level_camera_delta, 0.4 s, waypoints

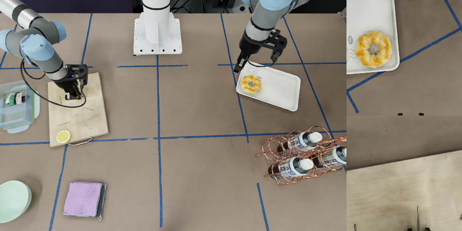R -408 778 442, 0 100 0, 13 0 -99, 20. L 286 605 488, 1 100 0, -45 0 -89, 24. Camera 810, 4 91 41, 100 -4 0

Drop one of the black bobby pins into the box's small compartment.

R498501498500500500499 L500500500500500500501
